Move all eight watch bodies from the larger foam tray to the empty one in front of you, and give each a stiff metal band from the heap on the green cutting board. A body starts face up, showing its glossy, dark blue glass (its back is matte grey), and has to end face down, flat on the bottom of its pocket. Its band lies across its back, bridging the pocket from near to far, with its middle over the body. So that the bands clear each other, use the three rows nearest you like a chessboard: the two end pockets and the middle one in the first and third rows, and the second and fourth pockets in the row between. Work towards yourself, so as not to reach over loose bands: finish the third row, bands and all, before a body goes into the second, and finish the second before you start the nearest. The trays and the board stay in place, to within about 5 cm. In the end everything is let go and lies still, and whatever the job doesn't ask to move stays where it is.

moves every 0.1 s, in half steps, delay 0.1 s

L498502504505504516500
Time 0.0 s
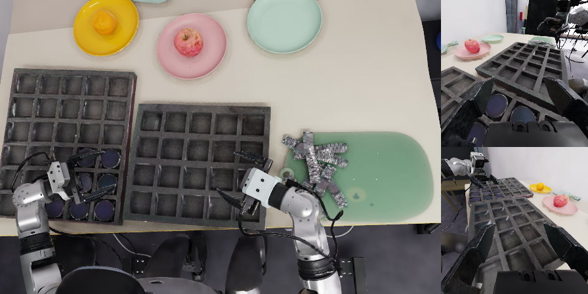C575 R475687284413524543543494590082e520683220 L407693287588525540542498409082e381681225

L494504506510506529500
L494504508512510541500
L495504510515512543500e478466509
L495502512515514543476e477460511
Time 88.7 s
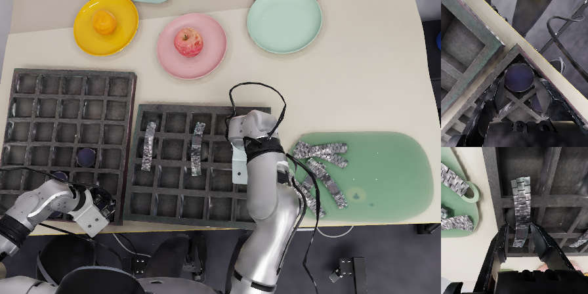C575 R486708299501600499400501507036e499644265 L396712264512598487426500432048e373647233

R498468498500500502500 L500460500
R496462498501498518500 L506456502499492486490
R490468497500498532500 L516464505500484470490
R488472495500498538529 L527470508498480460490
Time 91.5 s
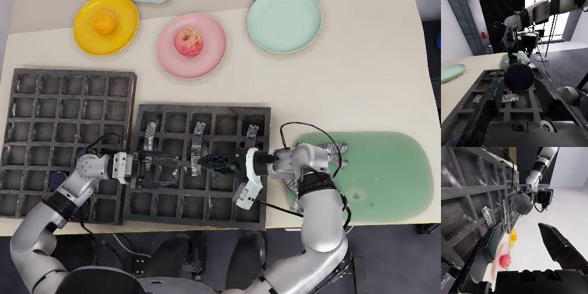C575 R463684286402521501479402503064e519656252 L449686284600506498498505400047e384668247

R490486499503500522500 L515476509497498478490
R488488499503500524500 L515476509495498474490
R488490499503500526500 L515476509494498470490
R488490499501500526500 L514478507492498470490
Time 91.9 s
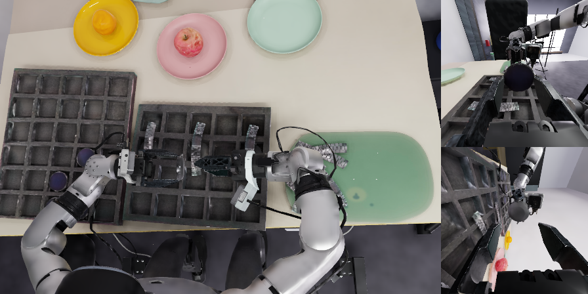C575 R461683285400508501492400503064e518659252 L452685285600493499499499400047e386672247

R494490500501500516500 L506480508497498480490
R498492502500502508500 L502480506501500490490
R498492500 L500482504506500494490
R498492500 L502484502506500494490
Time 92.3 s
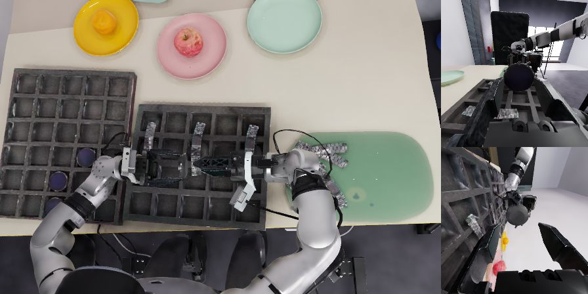C575 R460683286400503501497400502064e517661253 L452684286599487500500496400047e388674247

R500492500 L502482502506500494490
R500492500 L502484502504502496490
R500492500 L502486502
R500494500 L502490502
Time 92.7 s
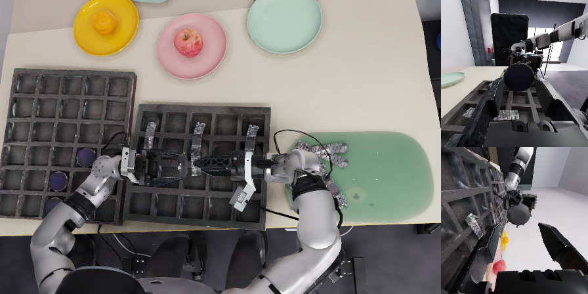C575 R460682286400502502498400502064e517661252 L453683286599485500499498400047e388674248

L502494500
hold
hold
hold
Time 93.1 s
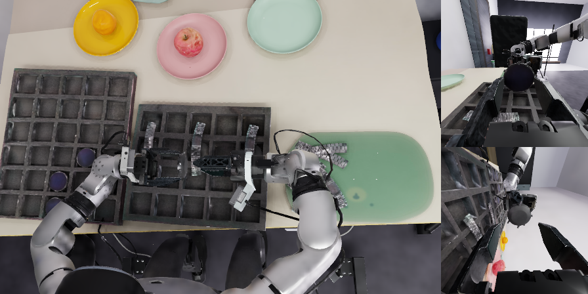C575 R460682286400501502499400502064e517661252 L453682286599485499499498400047e388674248

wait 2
R476498501
R452496503
R450496501
R460496500
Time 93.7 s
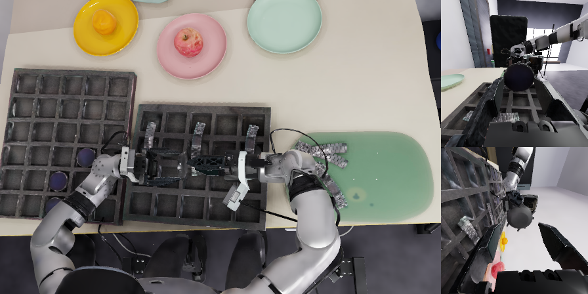C575 R455681286400501502499400502064e517661253 L453682286599485499499498400047e388674248

R476500499
R482500499
R488500499
R492500498
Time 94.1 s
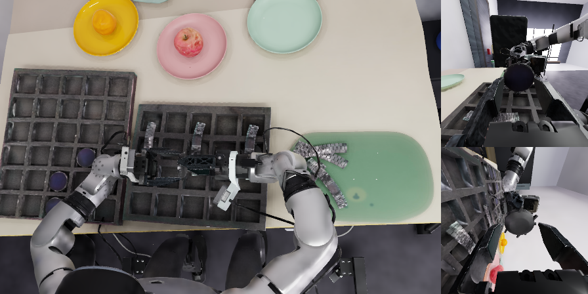C575 R452681286400501503499400503064e516662253 L453682286599485499499498400047e388674248

R494500498502498500472
R494500498502498500472
R494500498502498500483
R494500498502496500489
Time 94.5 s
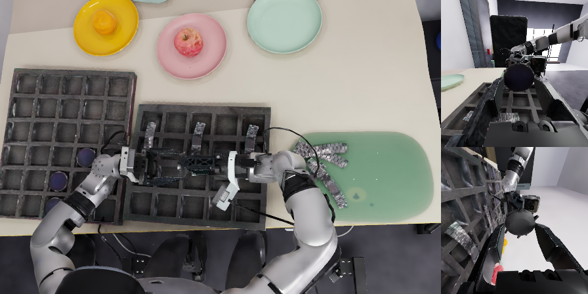C575 R452681286400501503499400502048e516662253 L453682286599485499499499400047e388674248

R496500498500496500489
R496500498500498500489
L502502500500500498514
L502502500500500498511
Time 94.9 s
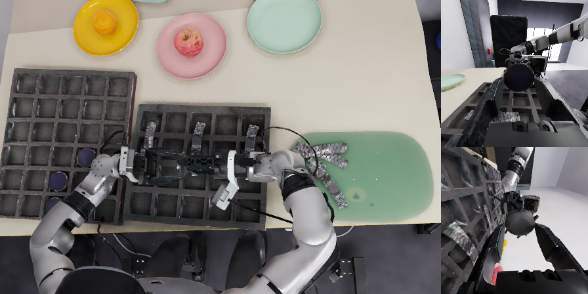C575 R451682286400501502499400502048e515662254 L453682286599485499499499400050e388674248

L500502500500500500507
L496502502
hold
hold
